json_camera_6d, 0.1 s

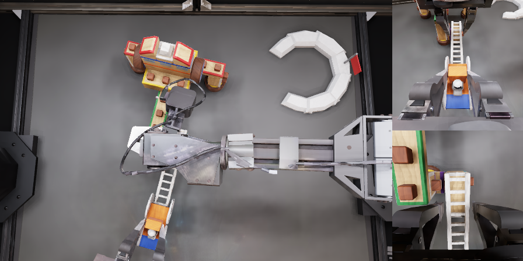R -46 40 640, 7 0 100, 97 24 -7, 39. L -85 191 570, 20 -63 75, 97 25 -5, 30. Camera 712, 0 -14 -99
{"right": {"position": [-0.046, 0.040, 0.640], "rotation": [0.243, -0.970, -0.013, 0.967, 0.244, -0.071], "gripper": 0.039}, "left": {"position": [-0.085, 0.191, 0.570], "rotation": [0.158, -0.731, -0.664, 0.967, 0.252, -0.048], "gripper": 0.030}}

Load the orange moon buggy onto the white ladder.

{"right": {"position": [-0.046, 0.040, 0.634], "rotation": [0.244, -0.970, -0.012, 0.967, 0.244, -0.073], "gripper": 0.046}, "left": {"position": [-0.085, 0.191, 0.570], "rotation": [0.158, -0.730, -0.665, 0.966, 0.253, -0.049], "gripper": 0.000}}
